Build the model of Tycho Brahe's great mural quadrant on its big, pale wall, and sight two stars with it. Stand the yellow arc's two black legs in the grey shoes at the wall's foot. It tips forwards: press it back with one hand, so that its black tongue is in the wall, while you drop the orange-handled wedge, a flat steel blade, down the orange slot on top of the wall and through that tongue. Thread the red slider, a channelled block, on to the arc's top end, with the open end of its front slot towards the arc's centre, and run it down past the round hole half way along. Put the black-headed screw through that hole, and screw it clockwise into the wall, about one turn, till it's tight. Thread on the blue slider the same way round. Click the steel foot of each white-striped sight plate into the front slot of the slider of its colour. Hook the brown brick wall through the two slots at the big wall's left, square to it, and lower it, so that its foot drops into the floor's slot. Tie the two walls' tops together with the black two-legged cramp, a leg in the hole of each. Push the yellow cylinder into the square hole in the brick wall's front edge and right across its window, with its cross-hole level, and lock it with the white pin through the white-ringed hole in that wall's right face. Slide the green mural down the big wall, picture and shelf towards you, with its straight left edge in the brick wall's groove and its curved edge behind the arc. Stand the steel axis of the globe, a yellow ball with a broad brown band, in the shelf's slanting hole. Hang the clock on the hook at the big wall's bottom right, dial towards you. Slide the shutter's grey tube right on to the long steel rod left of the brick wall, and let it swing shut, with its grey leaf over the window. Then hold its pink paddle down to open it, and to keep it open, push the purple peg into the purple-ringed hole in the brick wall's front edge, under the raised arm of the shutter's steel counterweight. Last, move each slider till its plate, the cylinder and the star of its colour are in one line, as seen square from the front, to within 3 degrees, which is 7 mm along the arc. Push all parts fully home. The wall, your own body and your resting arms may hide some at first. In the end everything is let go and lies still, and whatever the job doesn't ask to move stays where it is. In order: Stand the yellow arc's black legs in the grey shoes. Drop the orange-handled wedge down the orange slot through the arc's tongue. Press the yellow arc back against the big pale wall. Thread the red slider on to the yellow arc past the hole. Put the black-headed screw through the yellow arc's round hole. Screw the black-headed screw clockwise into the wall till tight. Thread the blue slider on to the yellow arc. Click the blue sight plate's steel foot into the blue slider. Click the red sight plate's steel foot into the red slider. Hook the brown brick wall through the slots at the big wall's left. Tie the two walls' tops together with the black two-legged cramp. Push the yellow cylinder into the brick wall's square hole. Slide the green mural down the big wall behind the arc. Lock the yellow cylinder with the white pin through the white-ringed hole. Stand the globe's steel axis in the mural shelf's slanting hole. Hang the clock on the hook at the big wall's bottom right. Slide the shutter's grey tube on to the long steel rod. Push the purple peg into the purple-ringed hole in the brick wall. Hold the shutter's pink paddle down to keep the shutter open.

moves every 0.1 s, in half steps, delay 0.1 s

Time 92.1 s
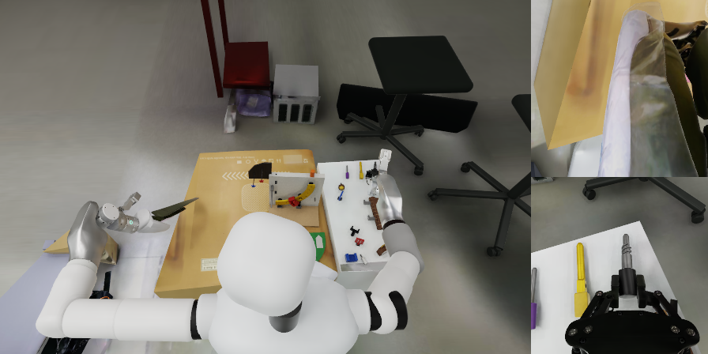C556 R622803463522560577596500472019e605741335 L400788383547586521583449523071e379706293

R463482446501504497490
R461480448503504497490
R462480444503506497490
R457482441501504497490
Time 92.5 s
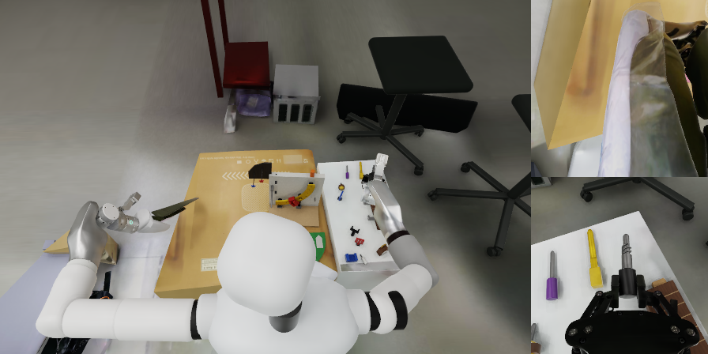C556 R613799452527558577595498468019e612743326 L400788383547586521583449523071e379706293

R471488462
R471486462503502497490
R467482451502506495490
R452482445503504497490
